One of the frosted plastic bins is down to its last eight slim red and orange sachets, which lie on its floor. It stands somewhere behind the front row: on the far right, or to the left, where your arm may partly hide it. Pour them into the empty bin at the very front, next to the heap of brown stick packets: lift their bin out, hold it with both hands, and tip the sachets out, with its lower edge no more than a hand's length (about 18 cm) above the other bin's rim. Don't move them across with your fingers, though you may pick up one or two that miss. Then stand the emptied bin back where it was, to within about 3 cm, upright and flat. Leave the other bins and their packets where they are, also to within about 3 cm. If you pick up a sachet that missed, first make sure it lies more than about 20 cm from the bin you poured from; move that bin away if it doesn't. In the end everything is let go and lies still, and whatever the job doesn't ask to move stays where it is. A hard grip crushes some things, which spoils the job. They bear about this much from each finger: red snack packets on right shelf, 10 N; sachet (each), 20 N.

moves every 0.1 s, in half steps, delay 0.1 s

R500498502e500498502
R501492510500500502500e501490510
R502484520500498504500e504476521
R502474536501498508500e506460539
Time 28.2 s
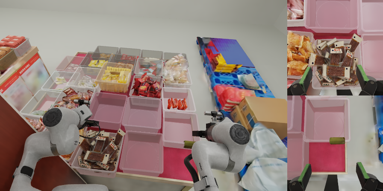C547 R593689354504588548600499493091e566645207 L429688367504588548600498494090e436646217

R506462557501498512500e510440559
R512454580501496514500e514420582
R518452600500496516500e519406607
R526452619498496518500e523396629
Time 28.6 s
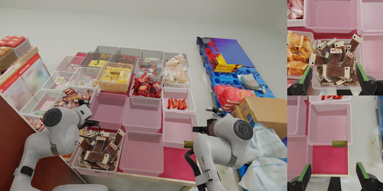C547 R592684361499587550600505493091e567639213 L429688367504588548600498494090e436646217

R534454638498496518500e527394650
R540458657500498518500e529396670
R548464674500498518500e531404688
R555476689500498518500e533414705
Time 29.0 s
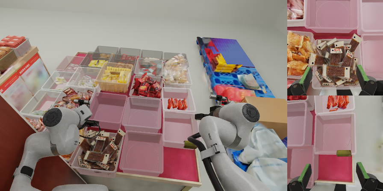C547 R596677378491586551599514494091e570627230 L429688367504588548600498494090e436646217

R561488701502500516500e535430719
R568502714503500514500e536448729
R573520721505502513500e538470737
R579538727505502511500e539492743
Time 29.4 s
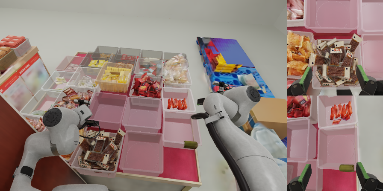C547 R603677404483584552597523494091e574619257 L429688367504588548600498494090e436646217

R581556728507502509500e539516743
R583574726507502507500e539540741
R583592722508502505500e538562735
R580606713508502501500e537584725
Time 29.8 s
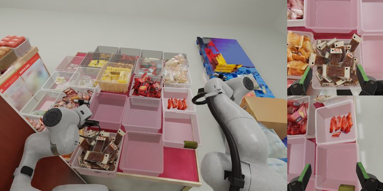C547 R613687432480581555595529492091e579621287 L429688367504588548600498494090e436646217

R575620705508502499500e532602712
R566630692510500497500e530620698
R560638679510500497500e527632682
R553644664511498495500e525642663
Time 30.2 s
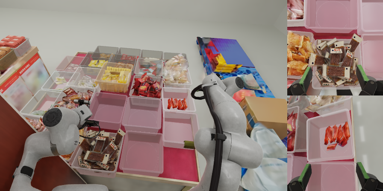C547 R622708456480579557595530492091e583634314 L429688367504588548600498494090e436646217

R545644647511498493500e521648643
R538642633511498493500e519650625
R530636616511498493500e515648606
R524628601511498493500e515642588
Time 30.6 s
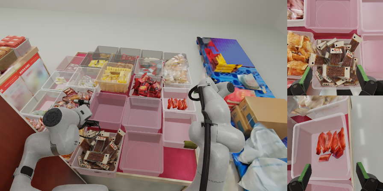C547 R626731472480578559595530493091e586651332 L429688367504588548600498494090e436646217

R519616586509496493500e513632572
R514600574509496493500e510620557
R514580562509498493500e509604545
R513558552509498495500e507586533
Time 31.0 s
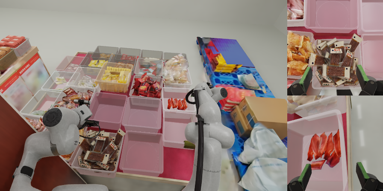C547 R627749480480578559596528494091e587666340 L429688367504588548600498494090e436646217

R510534541509498495500e506564523
R511514533508500497500e505544515
R509500527506500497500
R510494523506500497500
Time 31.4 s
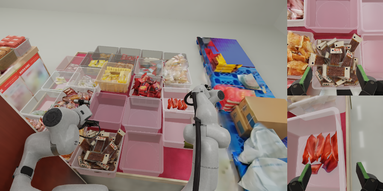C547 R627755483480577560596528495091e588672343 L429688367504588548600498494090e436646217

R510492519506500497500
R508494517
R508496515
R509498513
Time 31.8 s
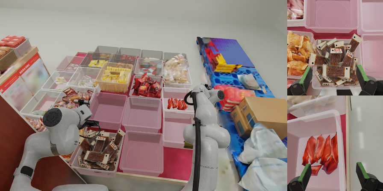C547 R628754484481577561596528496091e588673343 L429688367504588548600498494090e436646217

R505500509
R503500506
hold
hold
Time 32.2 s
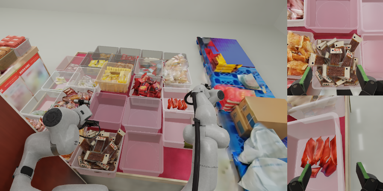C547 R628754485481576562596527496091e588675344 L429688367504588548600498494090e436646217

hold
hold
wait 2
R496514496500500500490
R495526493500500500490
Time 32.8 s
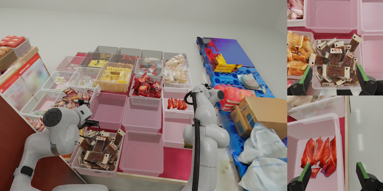C547 R629754485482576563596527496089e588676344 L429688367504588548600498494090e436646217

R493552491498500500481
R489566489498498500490
R489558489500498502491
R487552491500498502491
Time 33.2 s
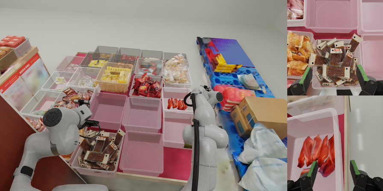C547 R628761484482576562596526496070e588678345 L429688367504588548600498494090e436646217

R489544491500500502490
R491536493502500502492
R491532493
R493526493
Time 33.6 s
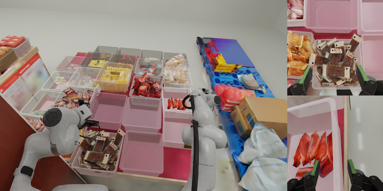C547 R627768484482576562597526496061e588681346 L429688367504588548600498494090e436646217

R495518493
R495514493500498502490
R495514493500498502490
R495516493500498502492
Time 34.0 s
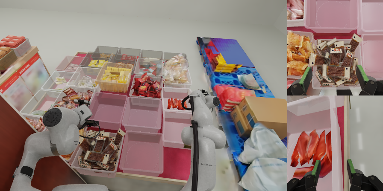C547 R627770483482577562597526496050e588682346 L429688367504588548600498494090e436646217

R493518493
R494516495
R494510495502500502460
R496504498502500502460
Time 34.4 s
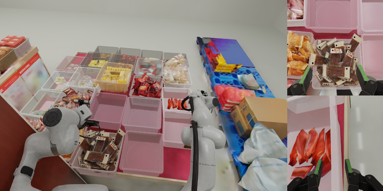C547 R626773483482577561597525497048e588683346 L429688367504588548600498494090e436646217

R496500498502500504460
R496500498502500504462
R496500498502500504472
R498498498502498502482
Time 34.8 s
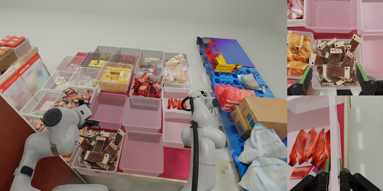C547 R626773483482576562596526497012e588683346 L429688367504588548600498494090e436646217

R498498496500498502488
R498498496500500502488
R498498496500500502488
R498498496
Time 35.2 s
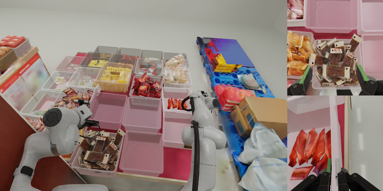C547 R626773483481576562596527497012e589683346 L429688367504588548600498494090e436646217

R496498496
R496498496
R496498496
R496498496
R498498496
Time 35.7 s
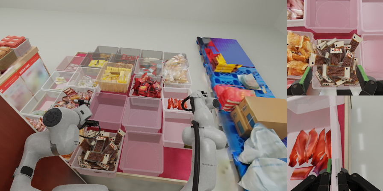C547 R626773483481576562596527497012e589683346 L429688367504588548600498494090e436646217

R498498498
hold
hold
hold
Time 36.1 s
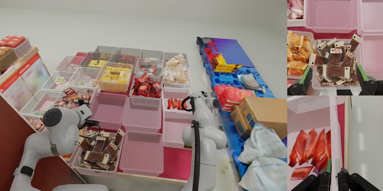C547 R626773482481576562596527497012e589682346 L429688367504588548600498494090e436646217

R500482500
R504466500
R508438501
R512410501
R512408501
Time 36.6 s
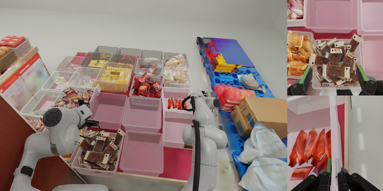C547 R626769482481576563596527497012e589679345 L429688367504588548600498494090e436646217

R516398500
R516398498
R514394497
R508414497
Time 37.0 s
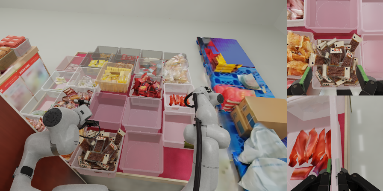C547 R629756482481575563596527498012e589673343 L429688367504588548600498494090e436646217

R509412495
R507410491
R509402489
R507416491
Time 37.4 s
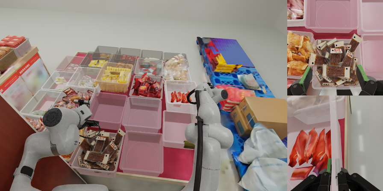C547 R631744482480575563596527498012e588667341 L429688367504588548600498494090e436646217

R504414478
R502414466
R501408454
R498422460
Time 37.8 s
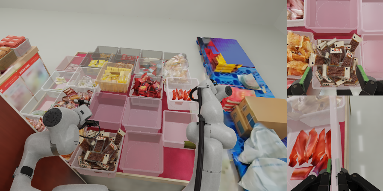C547 R632734478481575563596526498012e588660337 L429688367504588548600498494090e436646217

R495424447
R493430435
R490430423
R491438435
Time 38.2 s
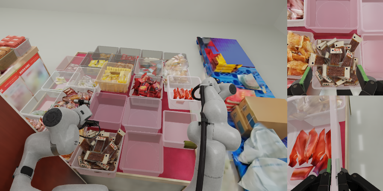C547 R631725471480576562596527497012e586650331 L429688367504588548600498494090e436646217

R490440427
R490442421
R491442411
R496448427
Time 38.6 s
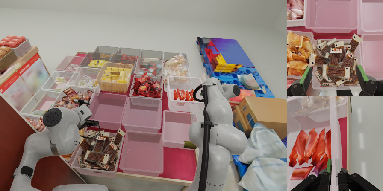C547 R629719461479576561596528497012e583641323 L429688367504588548600498494090e436646217

R494446425
R492446423
R489444416
R493448433
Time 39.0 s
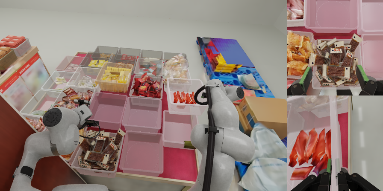C547 R627715449479577561596528498012e581632313 L429688367504588548600498494090e436646217

R485448430
R477448429502502496490
R472446423502504496490
R478450439504504496490
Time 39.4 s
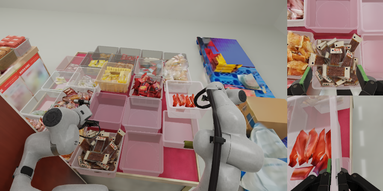C547 R622711439479577560596527499012e580626303 L429688367504588548600498494090e436646217

R470450441504506498490 L509498507
R462452442504508500490 L517498514502500498500
R454454439504508500490 L526496519502500496500
R465456454504508500490 L526494521
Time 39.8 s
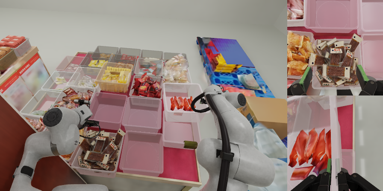C547 R615708429479577560596526499012e579621291 L429688367504588548600499494090e436645217

R456456457504508500490 L541492532503500492495
R452458459504508500490 L552488542505498490495
R442458458504508500490 L561486549505498488495
R455460469504508500490 L554486544505498490500
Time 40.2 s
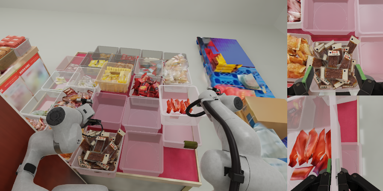C547 R605707421480578560597526499012e578619280 L434688371506587550600497493085e435643219

R451460473506510501490 L556486546503498488495
R446462474506510501490 L557484548505496488495
R436462475506510501490 L563484553505496486500
R452464483506510503490 L554486544503498488500
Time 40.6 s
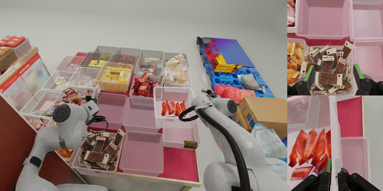C547 R594706415480578560597526499012e578618272 L440686376509585551600493493080e434639223

R449464485506510503490 L556486544503498488495
R447464486506510503490 L559484548505498488495
R437466487506510501490 L567484553505498486500
R450466495506510501490 L556486544503498488500
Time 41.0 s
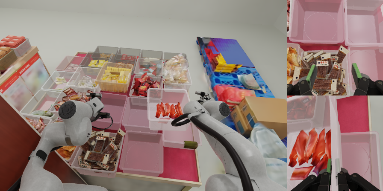C547 R583706410480578560597526498012e577618265 L447685381512584553599490493075e433636228

R448466495506510503490 L558486544503496488495
R448466493506510503490 L559484548505496488495
R441466492506512503490 L565482551505496486500
R456466497508510501490 L556486544505498488500
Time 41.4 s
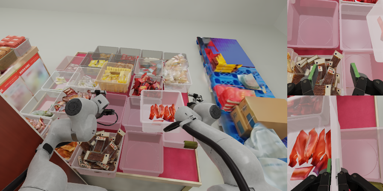C547 R571706406480578559597526498012e575618261 L453684386515582555599486493070e432632233

R452466497508510501490 L558486544503498488495
R450464497508512503490 L560486546505498486495
R440464496506512503490 L567484551505498486500
R453462503506510503490 L556488544503498488500
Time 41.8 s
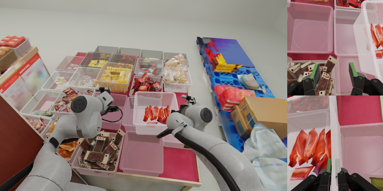C547 R560707402481578560597525497012e572618257 L460683392518581556598483493065e432628238

R449462503508510503490 L563494549503496486500
R447462503508510503490 L569496555505496486500
R453462505508512503490 L569498553505496486500
R461462510508510505490 L563512549505498486500
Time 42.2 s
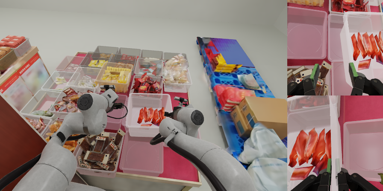C547 R550707398482578559597525497012e570619253 L468683397521579558598479493065e432625245

R474460515508510505490 L554520542503498488500
R486460521508510505490 L545524535503498488500
R492460523508510505490 L539520530503496490500
R495460526508510505490 L534514524503496490500
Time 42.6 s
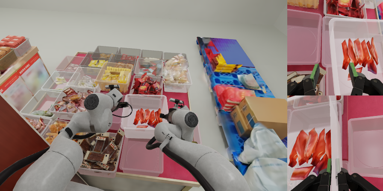C547 R545707396482579559597525496012e568619251 L473687402524578559597476492065e433622251

R501458528508510505490 L526512517503496492500
R505458531510508505490 L521510510503498494500
R507458533510508505490 L515512508503498494500
R507458533510508505490 L514514505503498494500
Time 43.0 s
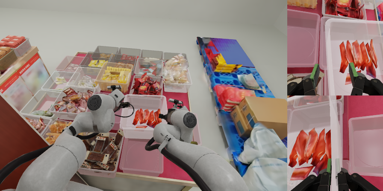C547 R544707395483578560597525496012e567619251 L475690404524577559597476492065e433621255

R505458531508508505490 L514516503503498494500
R505462529506506505490 L512514501503498494500
R501472524504504502490 L512510501503498494500
R500484516 L510504499503498494500
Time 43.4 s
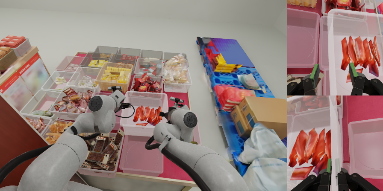C547 R545703398484576563596526494012e567619251 L475692404524577559597475493065e433621256

R499496510 L510500499
R498504504 L508498499
R498508502 L508498499
R498508502 L508498499
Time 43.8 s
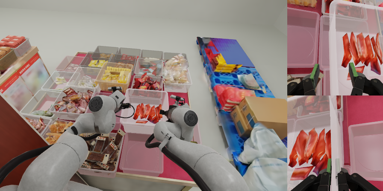C547 R545701399484575564596527493012e567619251 L476693404525577559596475493065e433621256

R498508502 L508498499
R498504502 L504498498
hold
hold
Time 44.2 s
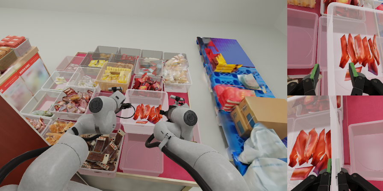C547 R545702400484576563596526493012e567619252 L477692404526576560596473493065e433621256

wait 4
L502510500
L504522500
L508534503500500500493
L508540505500500500493
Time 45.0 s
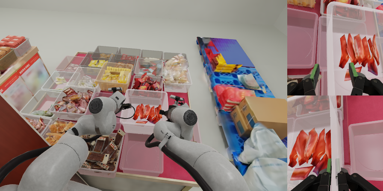C547 R545702400483576563596527493012e567619252 L477694404526576560596473493063e433621257

L507540507500502500495
L507534509
L505526509
L505522509502502502492
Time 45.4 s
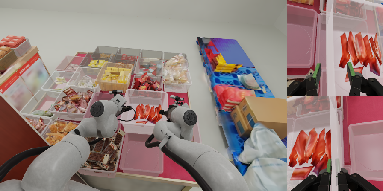C547 R545702400484576563596527493012e567619252 L478699404526576560596472494057e433620259

L503520508502502502492
L503522508502504502495
L503524508
L503518508500504502460
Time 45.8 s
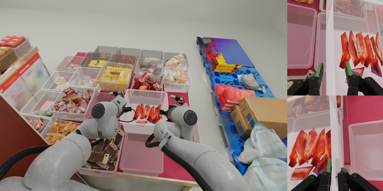C547 R545702400484576563596527493012e567619252 L478701404526575561596471494050e433620261

L501514508500504502460
L501508508502504502460
L499504508502504504462
L499504508502504504472
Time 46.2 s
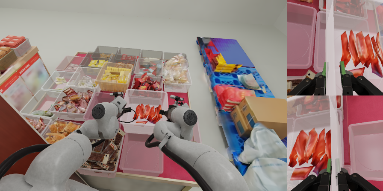C547 R545702400484576563596526493012e567619252 L479702404527575560595471494018e433619262

L499504506502504504482
L501502506500504502486
L502500504500504502487
L502498504500502502487
